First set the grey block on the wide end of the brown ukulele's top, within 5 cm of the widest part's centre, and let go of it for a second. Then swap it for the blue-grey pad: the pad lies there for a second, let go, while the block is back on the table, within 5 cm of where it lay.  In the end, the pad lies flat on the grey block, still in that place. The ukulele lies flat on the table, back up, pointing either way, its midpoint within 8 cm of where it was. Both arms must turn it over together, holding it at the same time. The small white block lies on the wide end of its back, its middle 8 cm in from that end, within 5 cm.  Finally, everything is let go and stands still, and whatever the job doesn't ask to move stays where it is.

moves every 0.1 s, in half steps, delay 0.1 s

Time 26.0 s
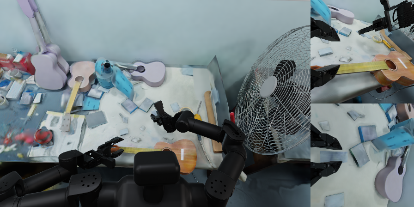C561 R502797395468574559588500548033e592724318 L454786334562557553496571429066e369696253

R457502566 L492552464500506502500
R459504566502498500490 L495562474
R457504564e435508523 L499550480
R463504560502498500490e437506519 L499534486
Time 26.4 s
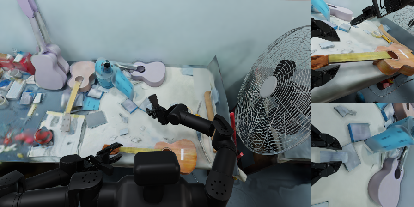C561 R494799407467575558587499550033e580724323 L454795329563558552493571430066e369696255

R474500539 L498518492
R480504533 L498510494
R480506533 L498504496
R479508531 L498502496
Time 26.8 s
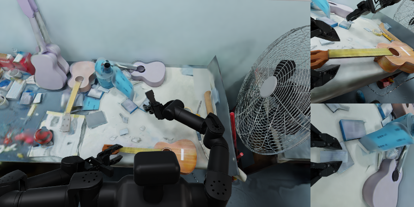C561 R489802414466575557587501550033e571725325 L453797328563558552493571430066e369698257

R485502523504498500490 L500502496
R491504518 L500502496
R493506512 L500502496
R492508510
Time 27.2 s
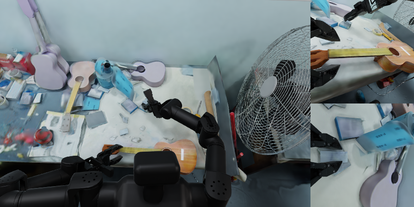C561 R488804417466574558586500550033e566726326 L453797328563558552493571430066e369698257

R492508508
R492510508
R494506506
R494506504
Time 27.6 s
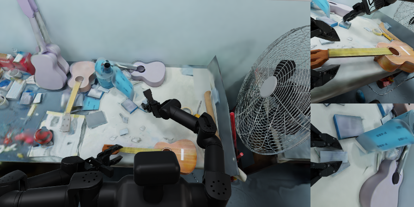C561 R487806418466574558586500550033e564726326 L453797328563558552493571429066e369698257

R496504504
R496502502
R496498502
R496496502
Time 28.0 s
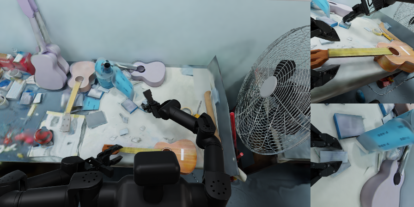C561 R487807418466574558586500550033e563727326 L453797328563558552493571429066e369698257

R496496504
R496498502
hold
hold
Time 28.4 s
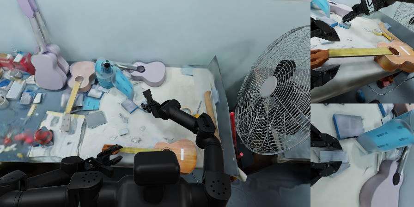C561 R487807418466574558586500551033e563727326 L453797328563558552493571429066e369698257

hold
R500502500500500500527
R500504500500500500527
R500494496500500500522
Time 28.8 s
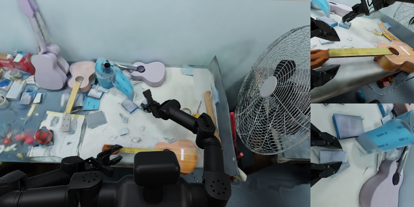C561 R486807418466574558586500551050e564727326 L453797328563558552493571429066e369698257

R500484494500500500509
R501468482500498500500
R501452474504496498500
R498454458508490496500
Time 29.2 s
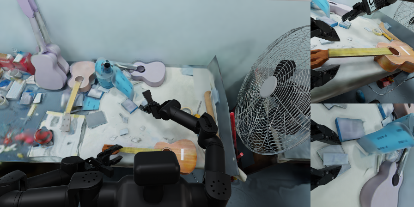C561 R486802414466574558585499552059e568726326 L453797328563558552493571429066e369698257

R496464446510486494500
R499472438512484491500
R499476436512482491500
R497476434512482491500
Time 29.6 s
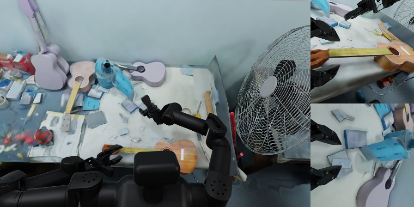C561 R485796402463571560579490561059e577725324 L453797328563558552493571429066e369698257

R501476436514484491500e539506484
R497476434514482491500e535508482
R497480432510482492500
R497476434512484493500
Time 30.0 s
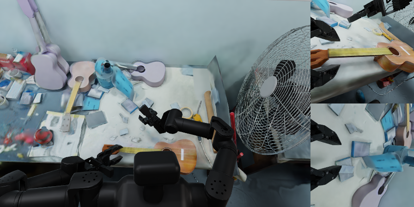C561 R485792389460567562570479568059e585725321 L453797328563558552493571429066e369698257

R501478434512484491500
R497482432513482489507
R499484434515480489507
R497488432517480489506e521506485
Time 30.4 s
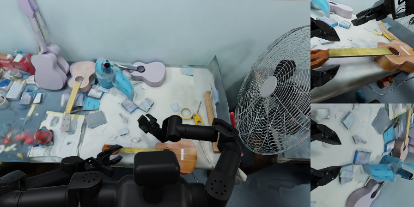C561 R484788375456564563559467574063e589724319 L453797328563558552493571429066e369698257

R501492432517480489500e519510485
R495496426514480491500
R499498428515480489500
R497500426513478489500
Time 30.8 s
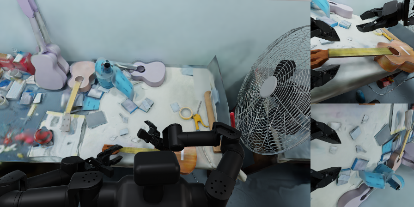C561 R484787361452560564545454577065e592725317 L453797328563558552493571429066e369698257

R499496430515478489500
R499494432517480489500
R499494430517480489500e500512494
R497494428515478489500e496514496
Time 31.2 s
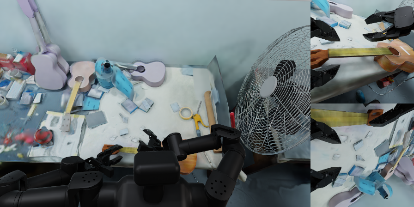C561 R483785348447557563529442576065e593725317 L453797328563558552493571429066e369698257

R495498426513478489500
R495498428515480489500
R495498430515480489500
R495512440510484492500
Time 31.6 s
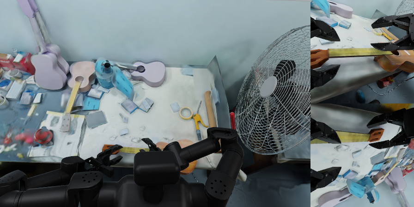C561 R483785333443555561513433573065e591728317 L453797328563558552493571429066e369698257

R496526454508488494500
R501524472504494496500
R501526484
R500526494
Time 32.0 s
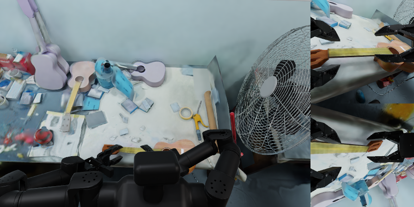C561 R482789327441554560508429570065e588730316 L453797328563558552493571429066e369698257

R500528492
R500522494
R500518494
R500514496
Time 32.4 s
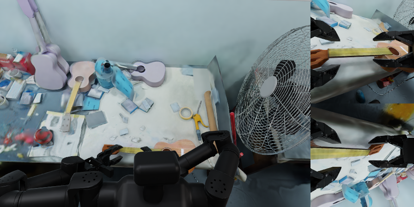C561 R482794326441554560508430571065e588732316 L453797328563558552493571429066e369698257

R500514498
R500514498
R502514496
R500512496
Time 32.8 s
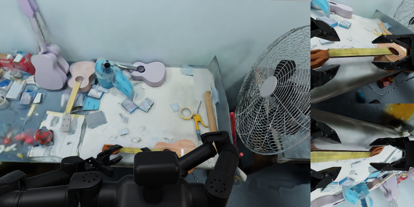C561 R482796325441554560508430571065e587733315 L453797328563558552493571429066e369698257

R500506500
hold
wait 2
R496504506504500498495 L504504506506500500495
R492508510508500498500 L508510510510500498495
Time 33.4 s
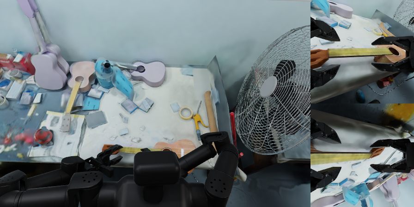C561 R482797326441554561508429570065e586734315 L453797328563557553493572431065e369699258

R483516517516500499500 L517518515516502497500
R481520521520500497500 L519522517520502499500
R483522515516498495500 L519520513516500499500
R487516511518498497491 L518516511516500499491
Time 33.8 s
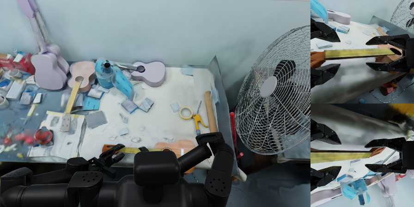C561 R478800329442547567506421561061e581738316 L457801332564549559494580441062e369704262

R489512514520500497491 L514514511518500499491
R492514508516500497493 L512512509516502497493
R492510506514500499500 L510510506512502499500
R498508504508500498500 L504508504508500500500
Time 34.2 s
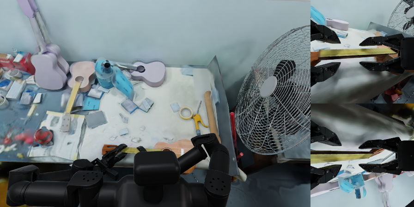C561 R476802332442538572505414550053e576741315 L459802334565541564494587451053e370710267

R496504504516500497493 L506504504518500497492
R494500510530500495493 L508504508530500495493
R494508502520500497495e487532477 L506508500518500499494
R498508498520500497500e493532472 L504506498518500499500
